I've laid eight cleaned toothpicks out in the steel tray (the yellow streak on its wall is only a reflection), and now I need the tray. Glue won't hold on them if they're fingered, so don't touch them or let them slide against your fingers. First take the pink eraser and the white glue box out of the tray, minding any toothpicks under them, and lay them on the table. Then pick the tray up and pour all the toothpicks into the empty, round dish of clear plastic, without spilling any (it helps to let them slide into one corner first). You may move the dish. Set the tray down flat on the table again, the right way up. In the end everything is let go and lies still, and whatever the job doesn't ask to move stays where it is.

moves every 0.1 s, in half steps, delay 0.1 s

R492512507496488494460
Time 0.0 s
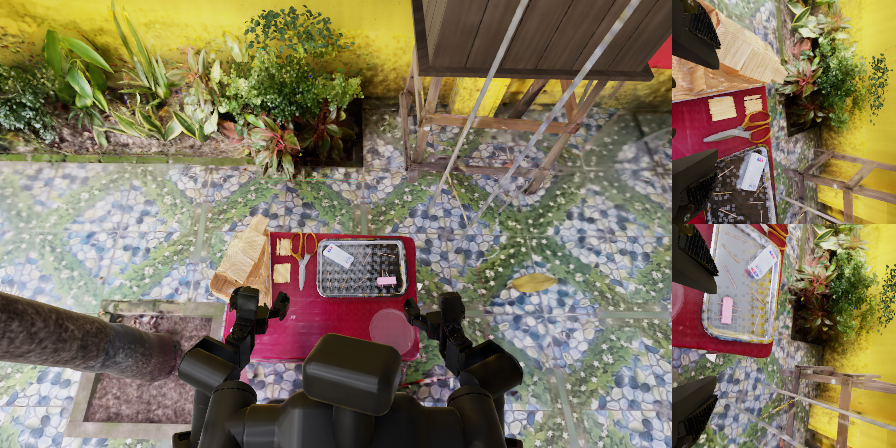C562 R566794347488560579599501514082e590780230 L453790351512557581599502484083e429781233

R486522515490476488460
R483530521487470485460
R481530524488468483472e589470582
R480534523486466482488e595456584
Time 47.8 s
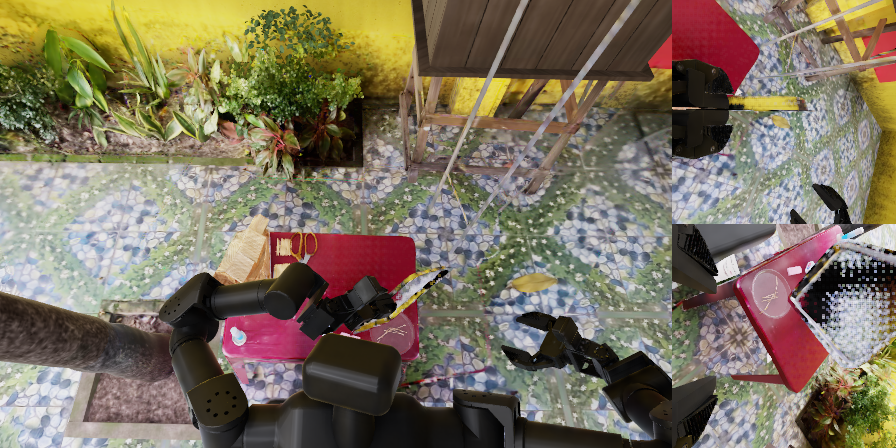C562 R616791319440567545559500580083e634683244 L536764335568563538551496414002e418746312

L453504559476476481498e455522456
L448508552477476480498e453526446
L464508533484484488498
L461510530486486487498
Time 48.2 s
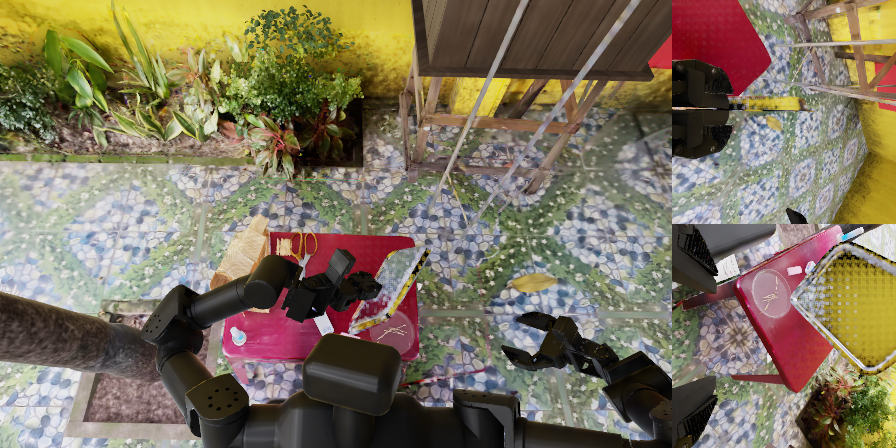C562 R616791319440567545559500580083e634683244 L527765345569561539562477425002e409749304

L453512533483484480498
L452514534487484485498
L455516529487486485498
L450520529485486481498
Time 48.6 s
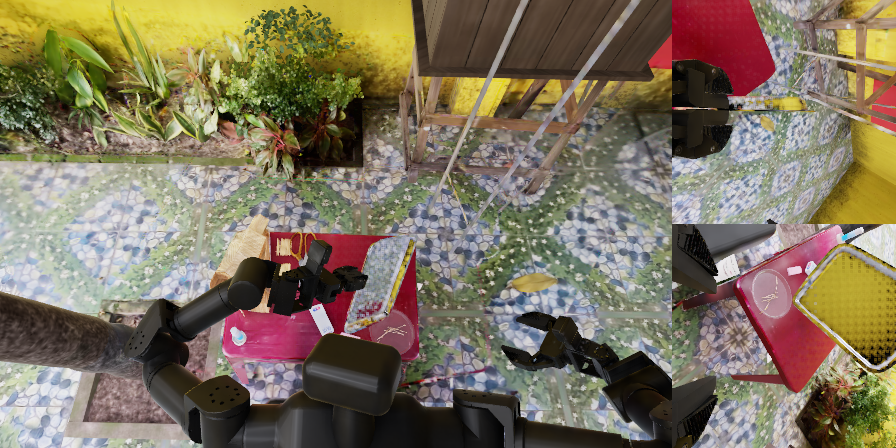C562 R616791319440567545559500580083e634683244 L519768351572557539565464434002e401750295

L449522531487486485498
L450524529486486482498
L447528530484486479498
L447530530486486484498
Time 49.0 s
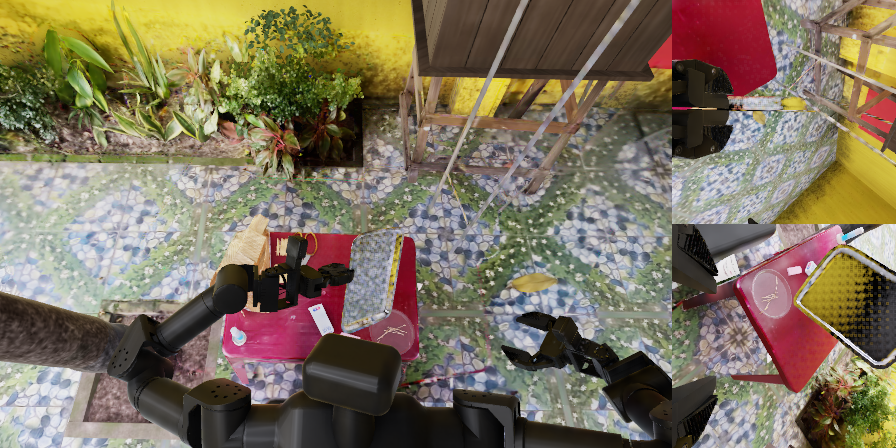C562 R616791319440567545559500580083e634683244 L510772356576551541565449443002e394750286

L450532529486486484498e486506460
L450532529484486479498e488508461
L452534530485486481498
L455536533484488483498
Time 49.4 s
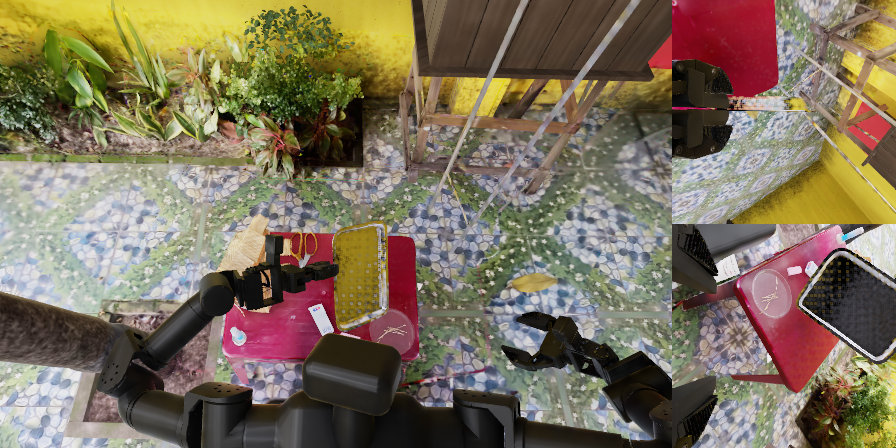C562 R616791319440567545559500580083e634683244 L500779362578547542563436455002e391750278

L456538536483488480498
L462532533486488484498
L470530530485484486498
L475530532482480482498
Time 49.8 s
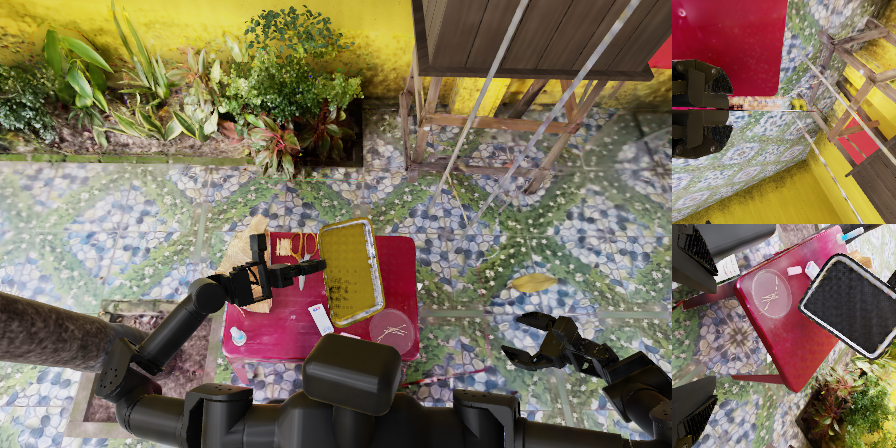C562 R616791319440567545559500580083e634683244 L492787368579543544559426468002e390751275

L477532529482474482498
L482530523484470483498
L489528513486468484498
L495526506487468485498
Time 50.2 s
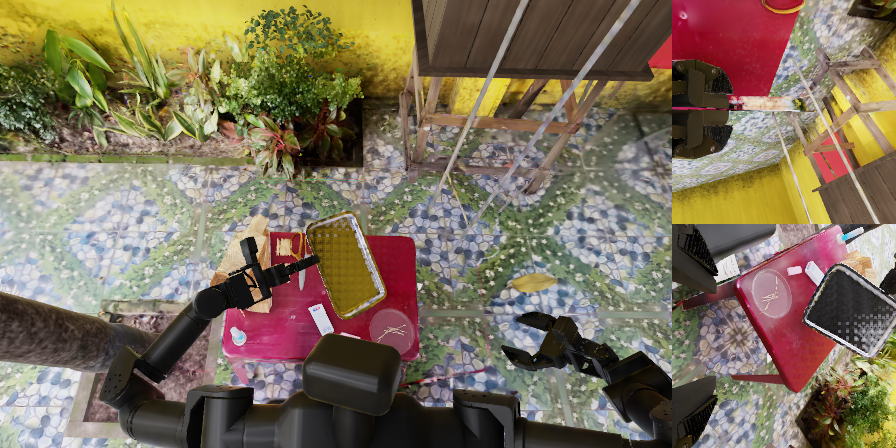C562 R616791319440567545559500580083e634683244 L487794373573541554555418488002e392755271

L501526498487468485498
L504524495489466486498e530548448
L512524490490466484498e541556444
L515522487492464485498
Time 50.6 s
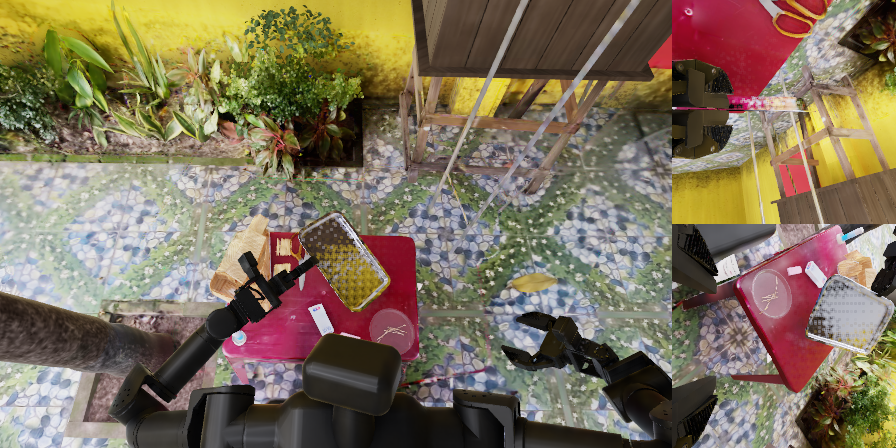C562 R616791319440567545559500580083e634683244 L486800374562540567549413507002e396763262

L519522485492464485498
L527522482494466486498
L534524481494468486498
L538522481494468486498
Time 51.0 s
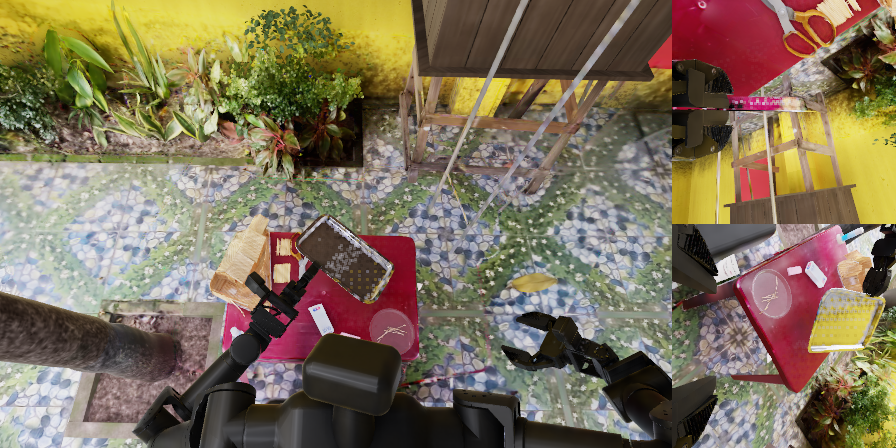C562 R616791319440567545559500580083e634683244 L489805372546539580538410522002e408773252

L544522479495466487498
L548524479497466487498
L553528477498468486498
L555528478498468486498
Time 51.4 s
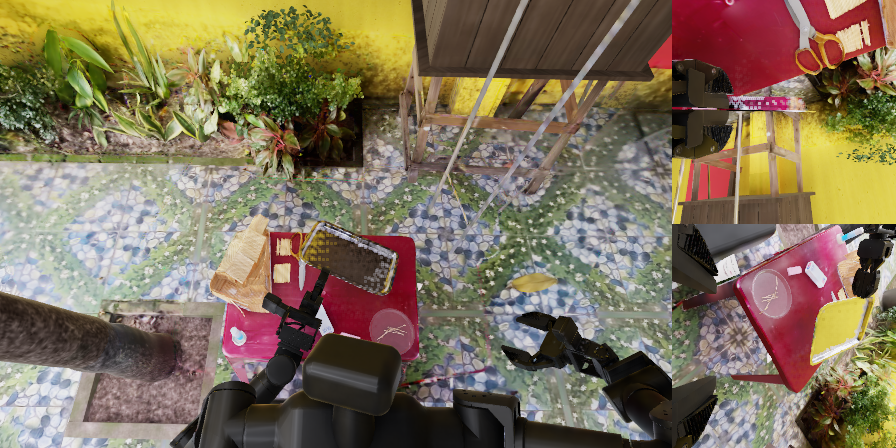C562 R616791319440567545559500580083e634683244 L496809368528538588524408532002e428783244

L562528482499468488498
L569530482499466488498
L571534483502468487498
L571538483503472488498e572508567
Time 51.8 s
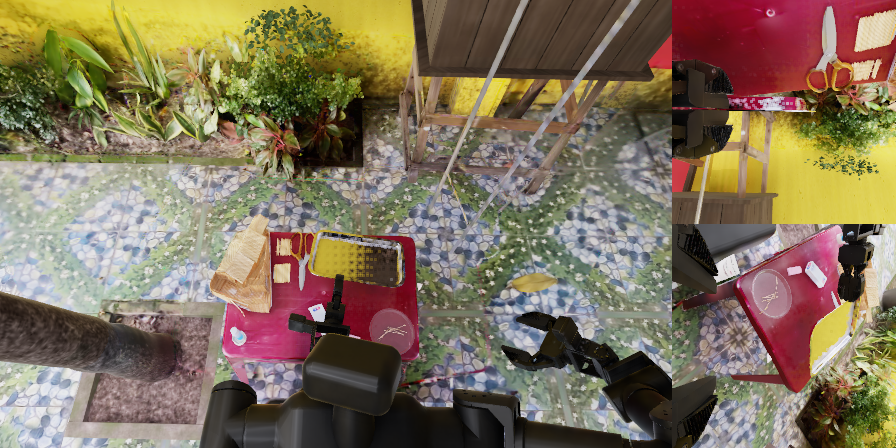C562 R616791319440567545559500580083e634683244 L507816365509537593508407536002e452786240

L551526492503482495498e526510584
L535524502507494499498
L521540502510498498498
L512562490
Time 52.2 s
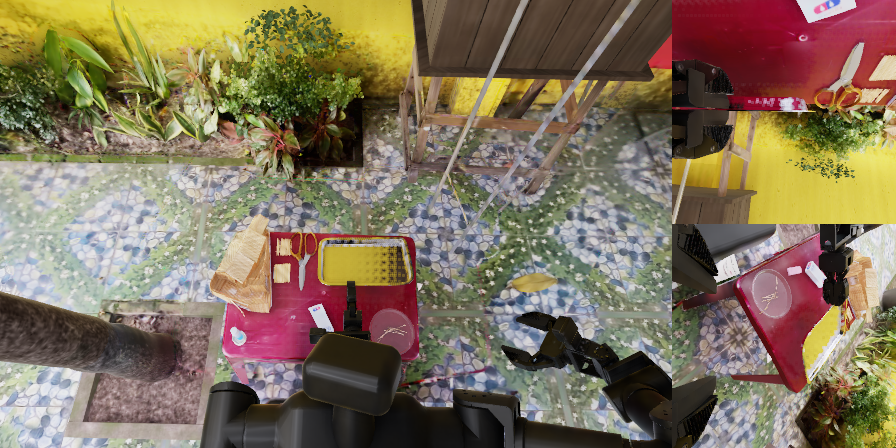C562 R616791319440567545559500580083e634683244 L515824363499535594499406535002e461787250

L507558490
L503534495e498500523
L503540490486500502498
L503540490481500502498
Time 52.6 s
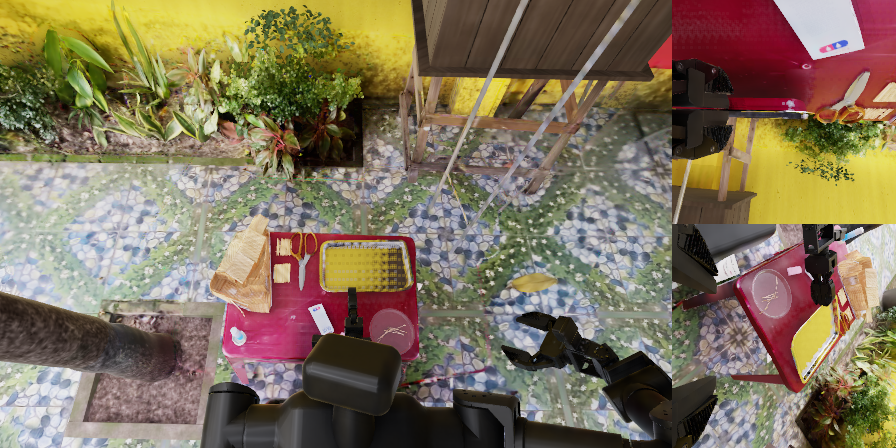C562 R616791319440567545559500580083e634683244 L516833361499534594499406534003e461787253

L502532492487500500497
L501528494487500500496
L501532494484500501496e490500529
L501528494485500499496e489500532
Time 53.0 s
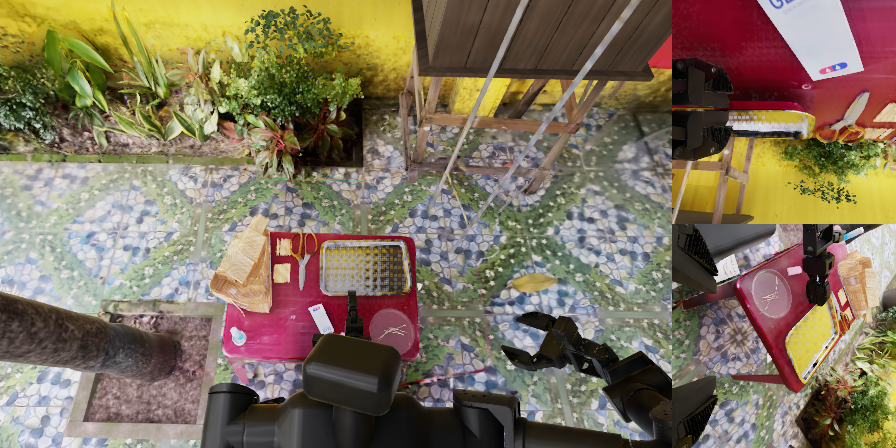C562 R616791319440567545559500580083e634683244 L516839360499544590499410544005e461787255

L501518498491502500495
L501514498493502501495
L499516497491500500495
L499518497491500500495
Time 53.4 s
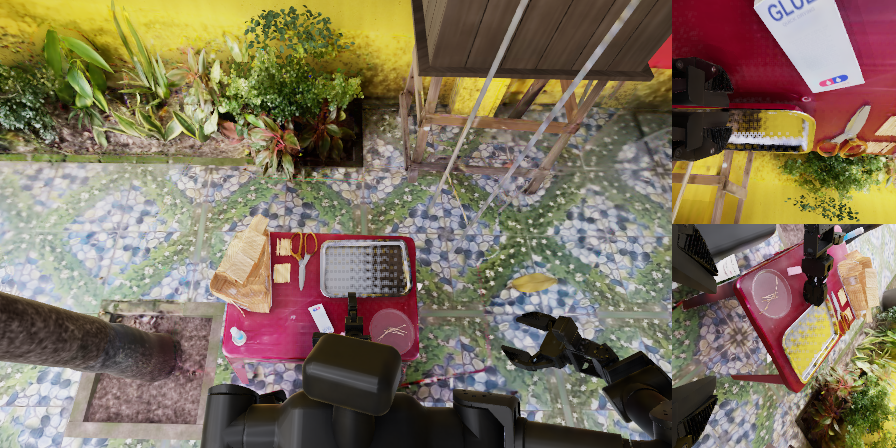C562 R616791319440567545559500580083e634683244 L516842359499550587499413550006e459787259

L499520497491500500495
L499520497489500499495
L499516497491500500495e495498520
L501510498496500500514e497498516
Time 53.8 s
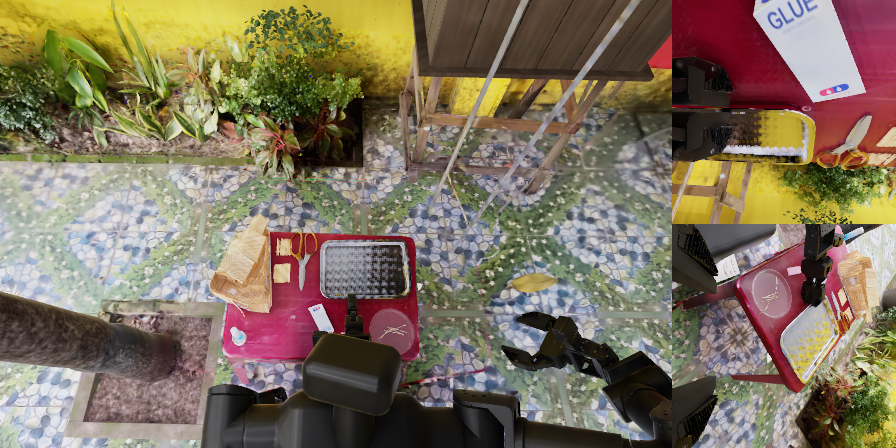C562 R616791319440567545559500580083e634683244 L516844359499554584499416554006e459787261

L501508498497500501505
L499508497
L498510495
L498510495
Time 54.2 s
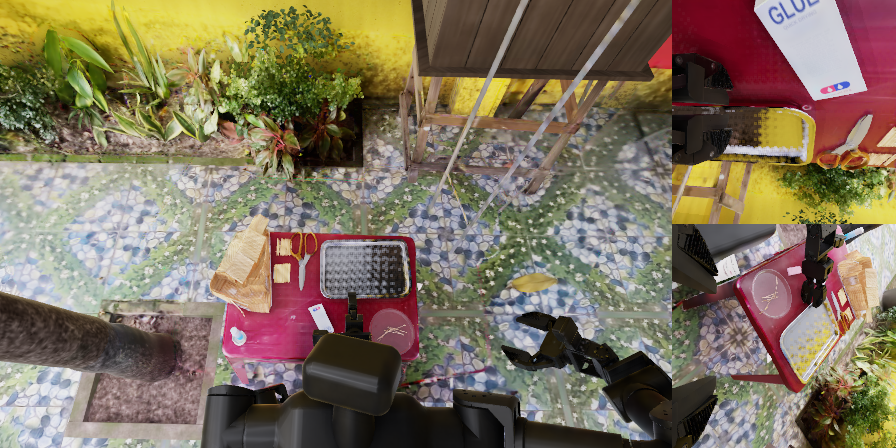C562 R616791319440567545559500580083e634683244 L516844360499555584499416555010e459787263

L498510495
L498510495
L498510495
L498510495
L498510495
L500510496
L500510496
L498510495
L498510495
L499496479
L500484464
L501462461500502500525
L503444466503502499525
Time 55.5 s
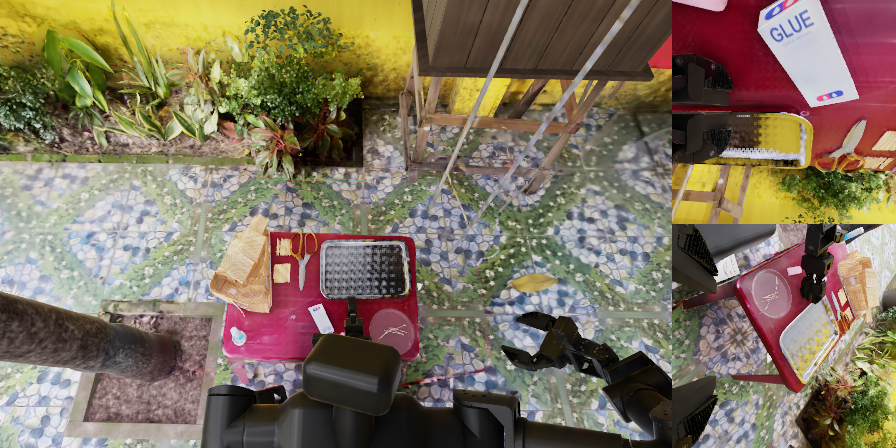C562 R616791319440567545559500580083e634683244 L516843355499557582499418557012e457787262

L503416470503500499519
L504394473503500499508e494502486
L509424491507502499500e499502475
L498480495
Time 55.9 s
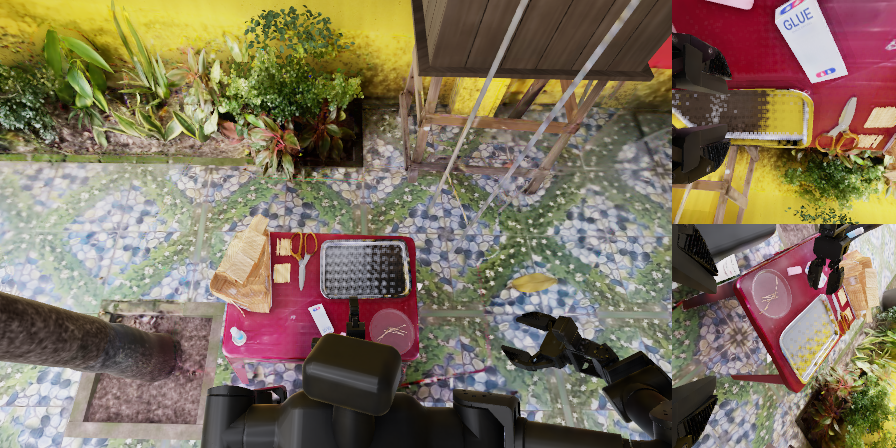C562 R616791319440567545559500580083e634683244 L516828349499556583500417556034e455787262

hold
L501494503
L501494503
hold
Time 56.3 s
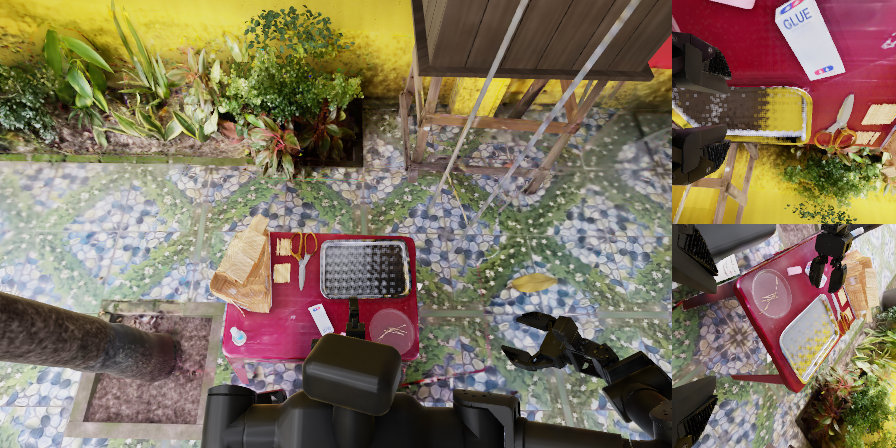C562 R616791319440567545559500580083e634683244 L516826348499556583499417556034e455788260

hold
hold
R487512500493510501460
R473524500486520502460
R457530497480526504460
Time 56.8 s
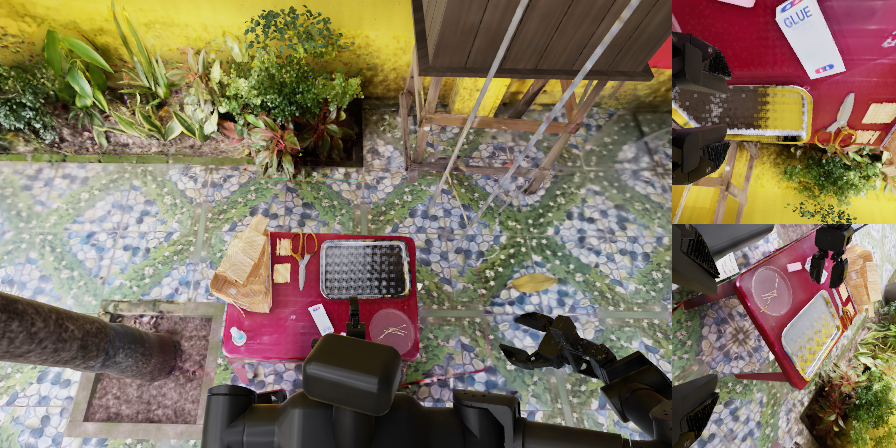C562 R616792319443568546564502577073e634682244 L516826348499556583499417556034e455788260

R453532497480530504460
R451534496479530503472
R449534495478530505482
R449532495479528506491
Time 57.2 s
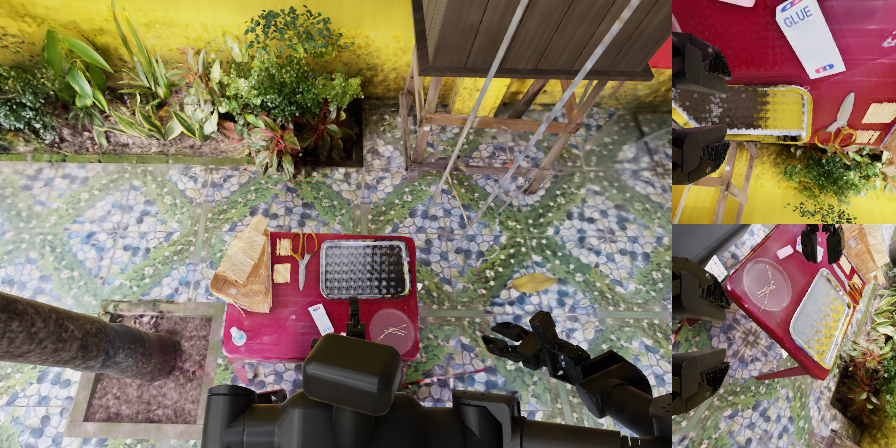C562 R608799319452574548579513559027e633679245 L516826348499556583499417556034e455788260

R449534495480528504500
R448536497480530504500
R446534496479530506500
R448532497479528506500
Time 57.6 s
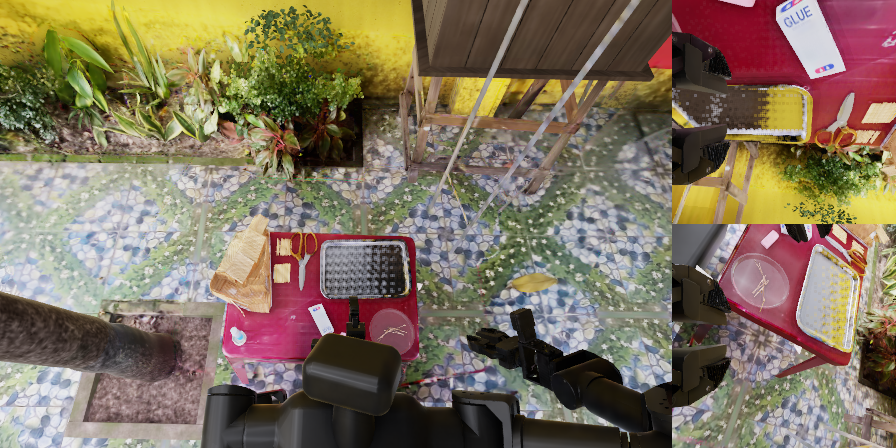C562 R600806319462580547590522537021e634680248 L516826348499556583499417556034e455788260

R448532497479528506500
R450534498479530506500
R450534498480530504500
R450532498480528504500
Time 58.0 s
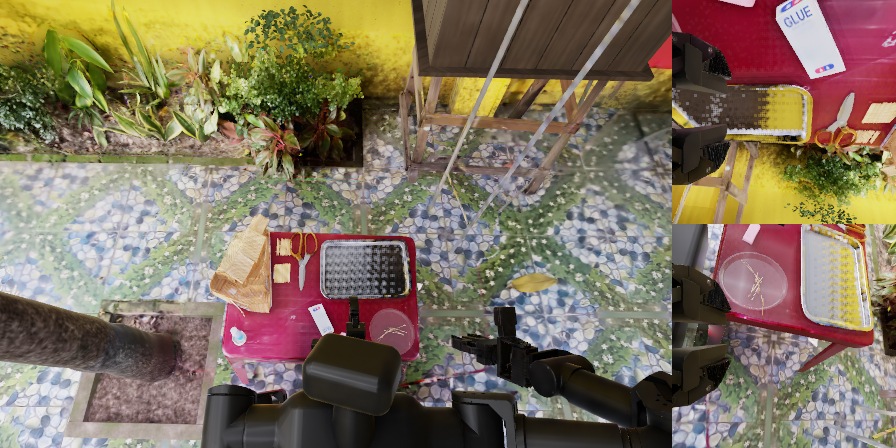C562 R591814318470586542595528511021e637687251 L516826348499556583499417556034e455788260

R448532497479528506500
R451532500479530506500
R451532500480530504500
R452532499480530504500
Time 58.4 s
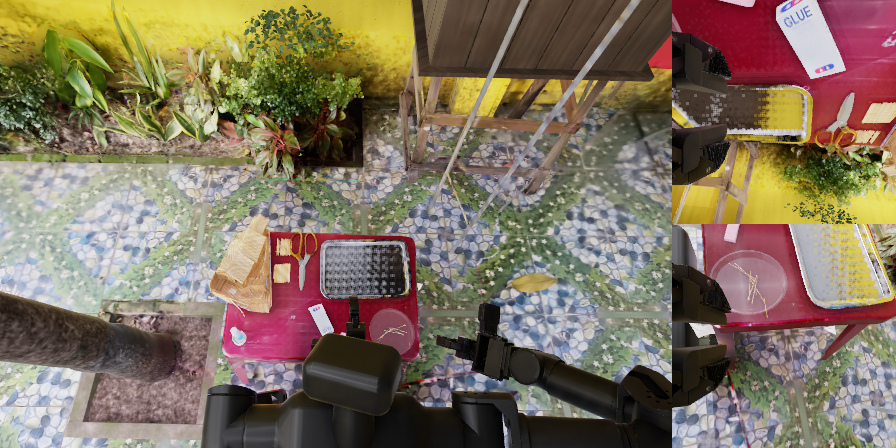C562 R583821318477591535594530485021e640700254 L516826348499556583499417556034e455788260

R451532500482530505500
R453534501482530505500
R455534500480532504500
R455538500480532504500
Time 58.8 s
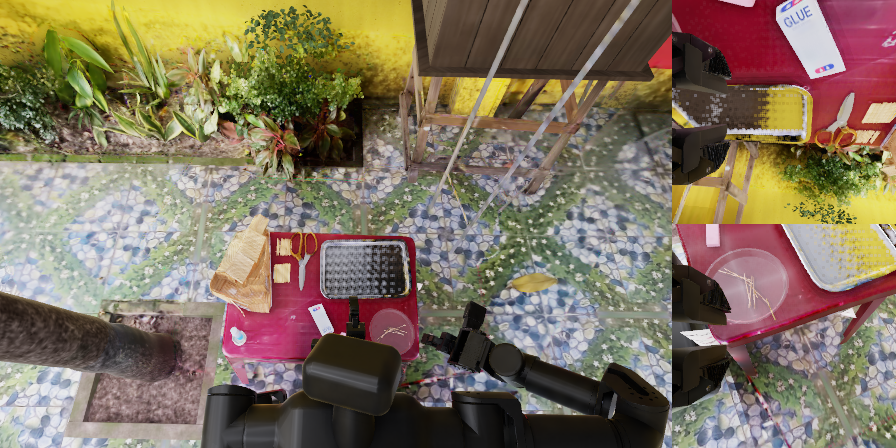C562 R573828317482595526587527460021e640716257 L516826348499556583499417556034e455788260

R456536503482528505500
R471524504489518504500
R481522506495512502500
R485526504493510501500
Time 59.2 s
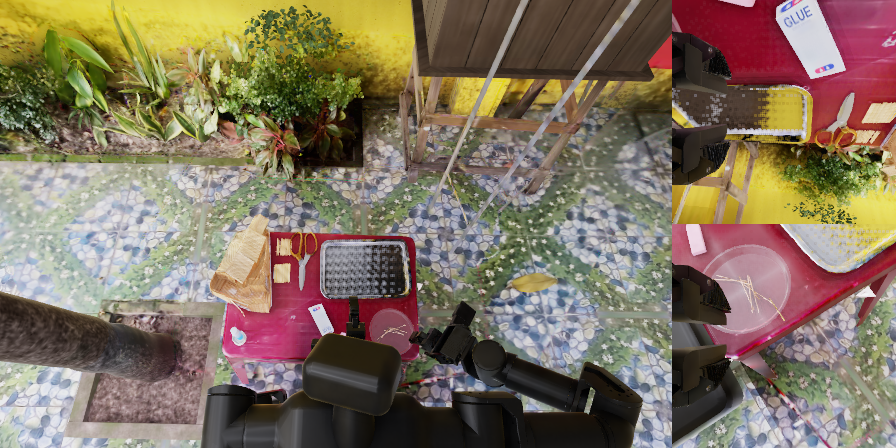C562 R567834318484597519579524443021e638731260 L516826348499556583499417556034e455788260

R482526500493508501500
R489522504496508500500
R489518504497506501500
R492514503
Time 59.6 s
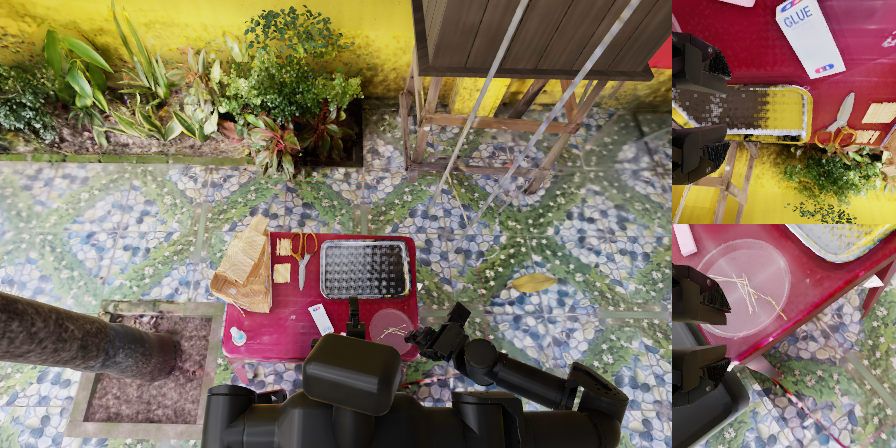C562 R564838318484597516575522438021e636738261 L516826348499556583499417556034e455788260

R493512501497504501500
R493512501
R493512501497504501500
R493512501497504501500
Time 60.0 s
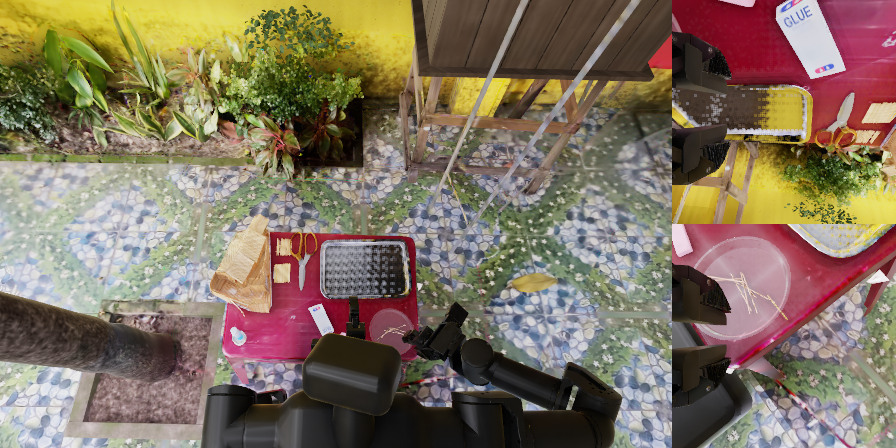C562 R562840318484598515574522436021e635741262 L516826348499556583499417556034e455788260

R496506500
hold
hold
hold
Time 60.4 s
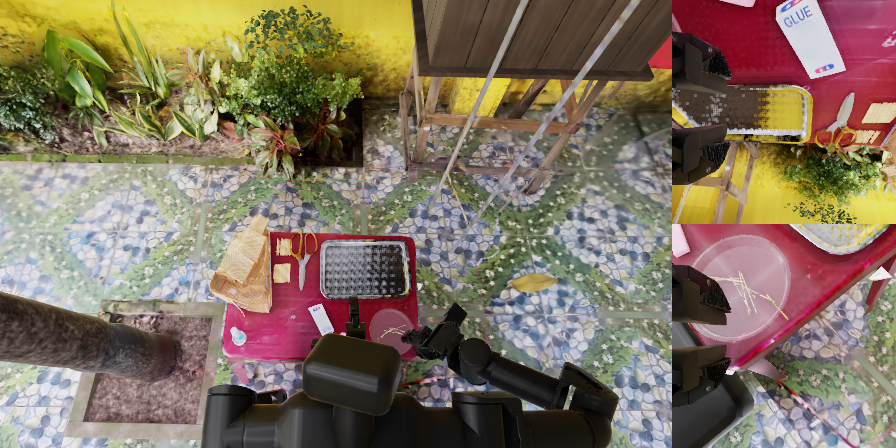C562 R562841318484598514573521435021e634742262 L516826348499556583499417556034e455788260

hold
R498512499500504500500
R496518498500506500500
R496518494
R497514496500502500500
R498514499
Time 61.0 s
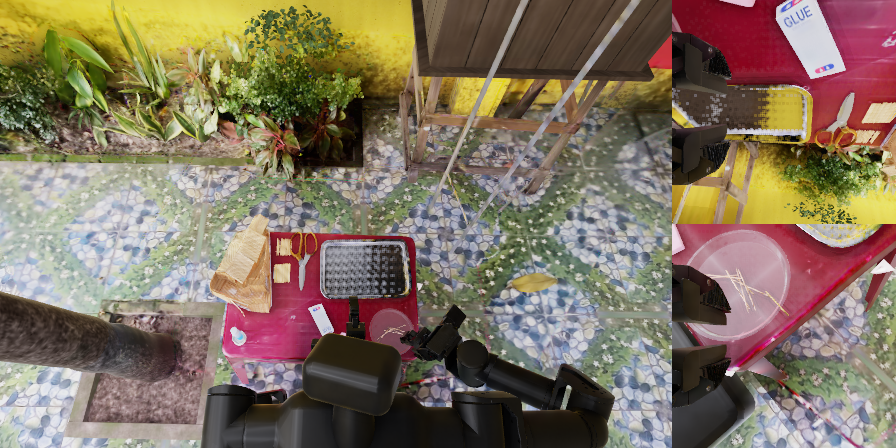C562 R561844318485598515571521433021e633744262 L516826348499556583499417556034e455788260

R497514501
R500514500
R497514501
R497512501
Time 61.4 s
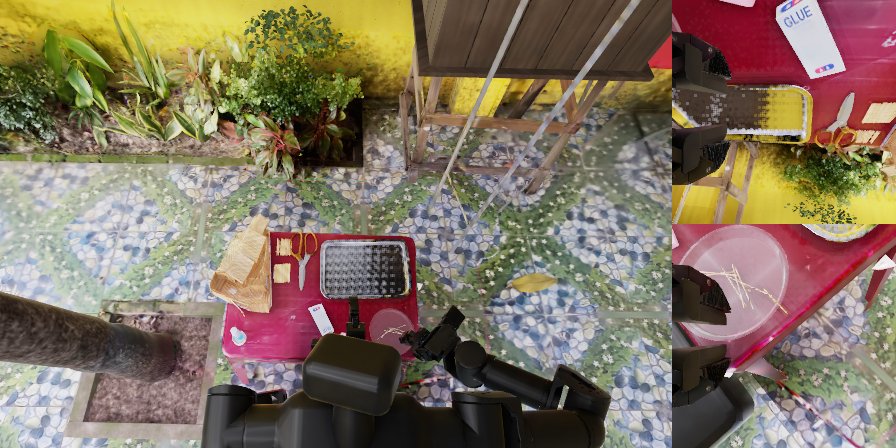C562 R561846319485598515570521432021e632746262 L516826348499556583499417556034e455788260

R498508499500500500492
R500504500500500500492
R498502499500500500494
hold
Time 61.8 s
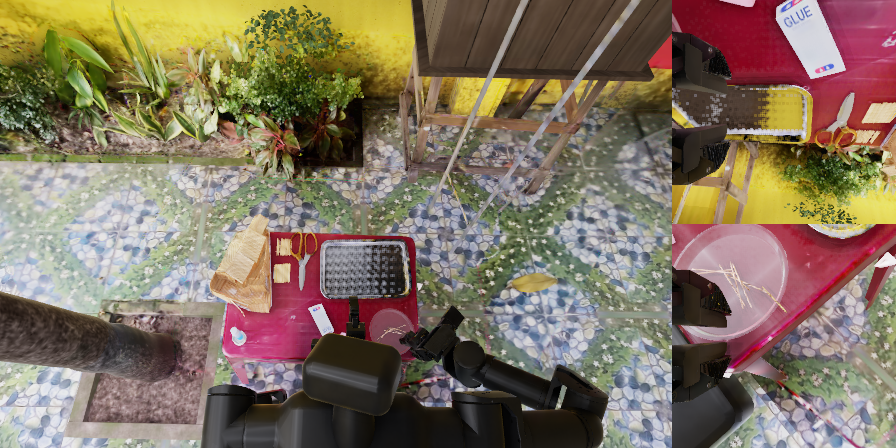C562 R561848319485598515570521432015e632747262 L516826348499556583499417556034e455788260

hold
hold
hold
R500500500500500500486
R500500500500500500486
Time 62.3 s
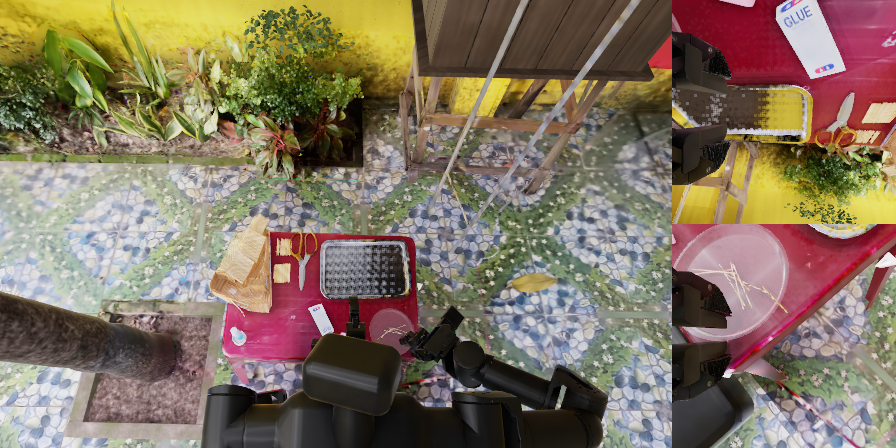C562 R561848319485598515570521432012e632747262 L516826348499556583499417556034e455788260

R500500500500500500491
hold
hold
hold
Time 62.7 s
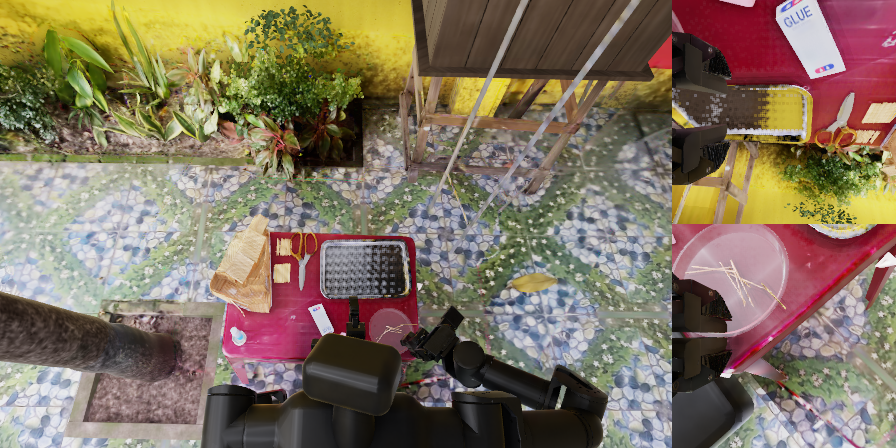C562 R561848319485598515570521432004e632747262 L516826349499556583499417556034e455788260

hold
hold
hold
hold
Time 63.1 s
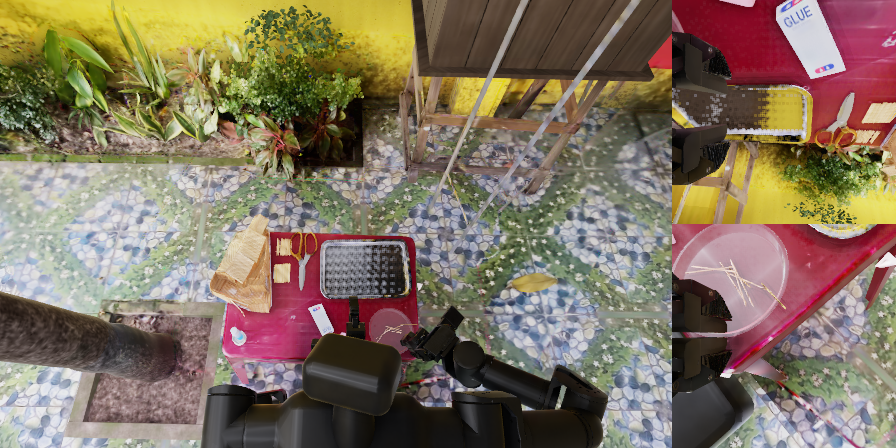C562 R561848319485598515570521432004e632747262 L516826349499556583499417556034e455788260

R500494500499500497497
R500490500498500495497
R497482501496500489497
R496476503495500487497
R493472505495500487497
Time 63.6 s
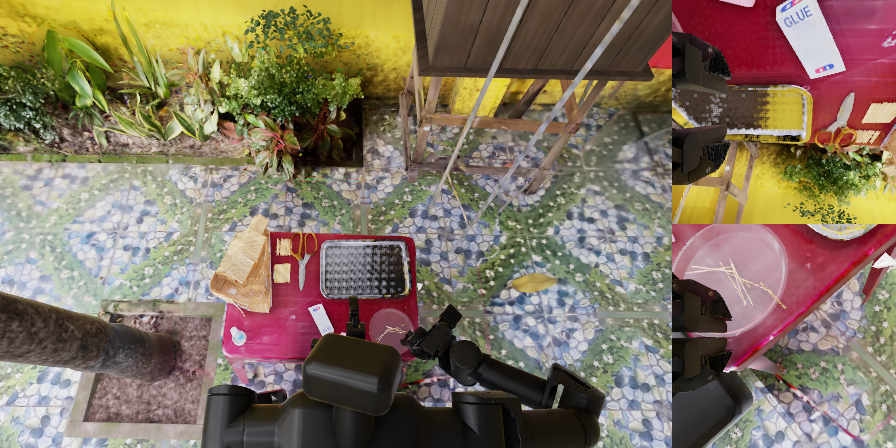C562 R561845318491599513571515432004e630749263 L516826349499556583499417556034e455788260

R490470506495500487497
R488468507496500485497
R487468509496500485497
R487472509495498487497
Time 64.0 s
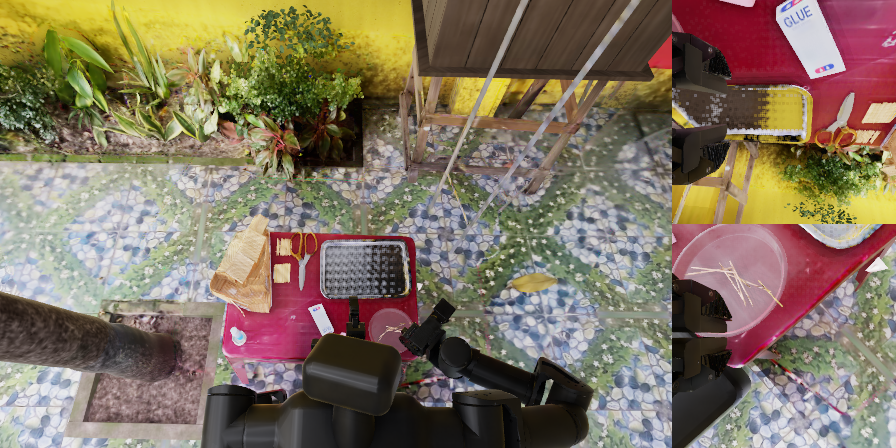C562 R560840318503600508572504431004e627753267 L516826349499556583499417556034e455788260

R488474510497498487497
R490478511496500489497
R489482508496500489497e489480568
R494490508499500493497e497472556
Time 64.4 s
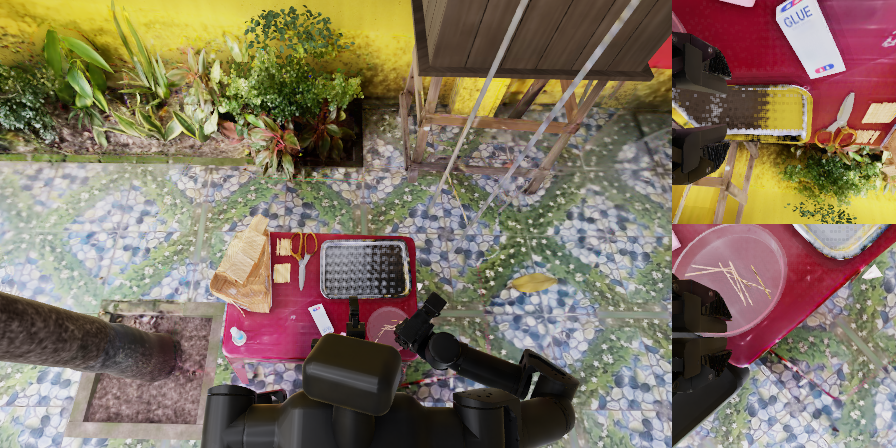C562 R558835319511599504572495431004e623757272 L516826349499556583499417556034e455788260

R501494507
hold
hold
R503498504
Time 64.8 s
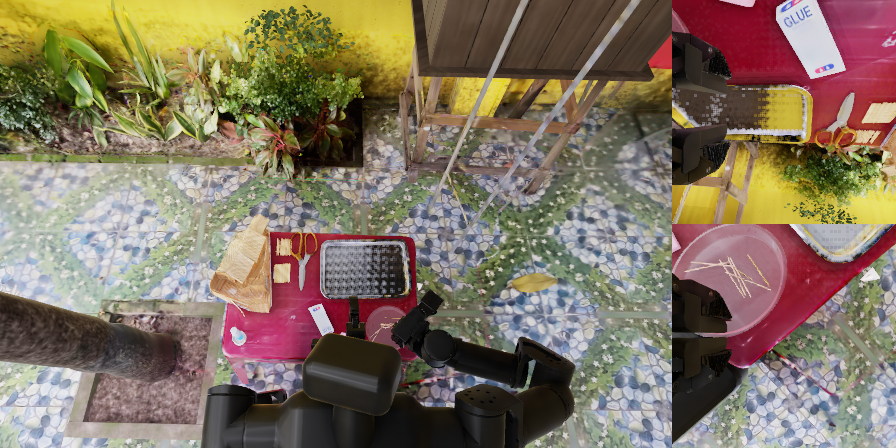C562 R557835320514599504573493432004e622754278 L516826349499556583499417556034e455788260

hold
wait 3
R503506499502500505497
R506514496504500511497
R512524493505500513497
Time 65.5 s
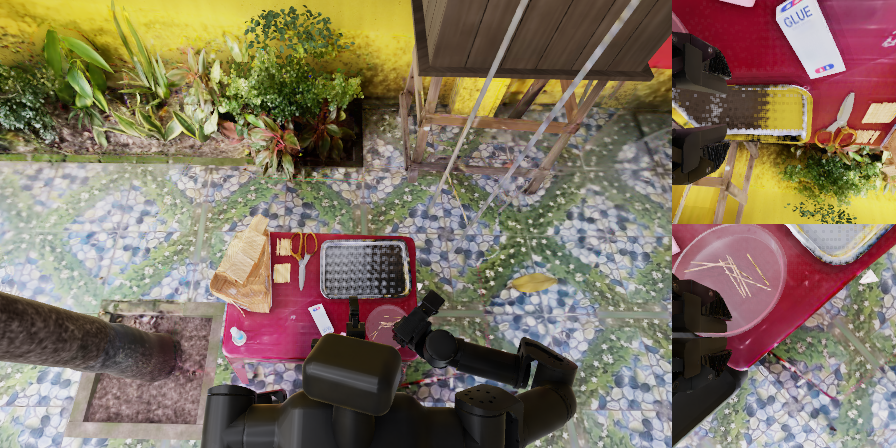C562 R558835320511599506573496431004e624752277 L516826349499556583499417556034e455788260

R512530490506500519497
R513532491506500519497e529466472
R513530491504500515497e522472477
R508522493502500510497
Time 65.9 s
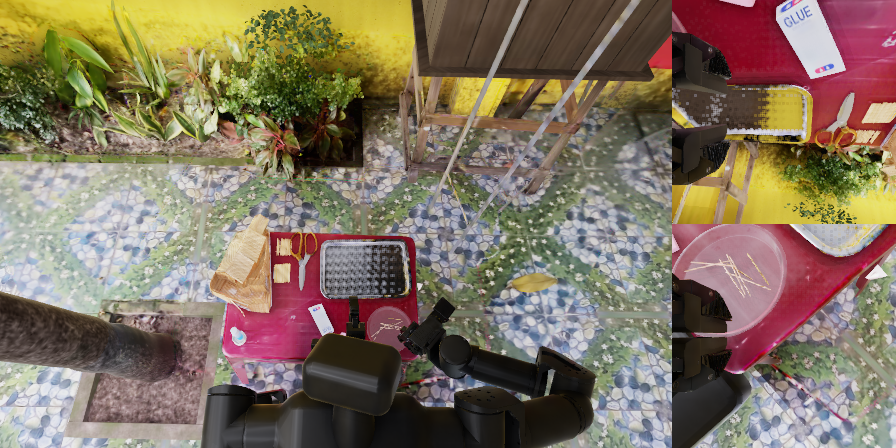C562 R559841319497599511572509431004e629747271 L516826349499556583499417556034e455788260

R507520495503500508497
R504518497503500508497
R506516496501500507497
R505514498501500507497
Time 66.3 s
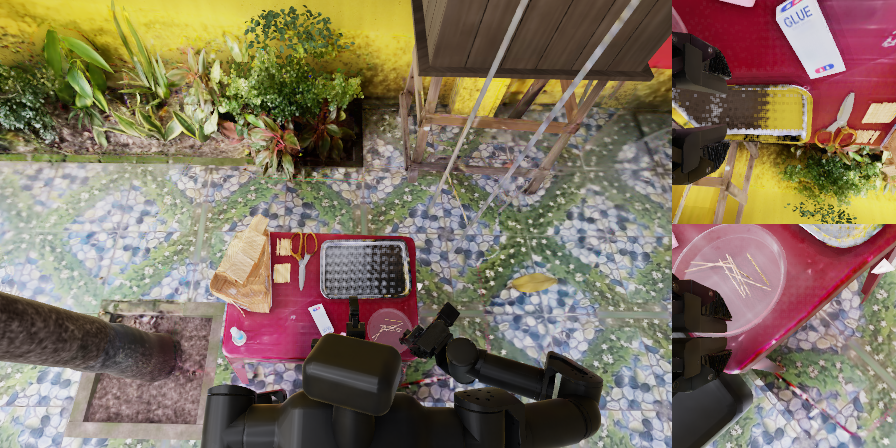C562 R560844319491599513571515432004e631745269 L516826349499556583499417556034e455788260

R505510498
R505510498501502503497
R505514498502500505497
R506516496502500505497
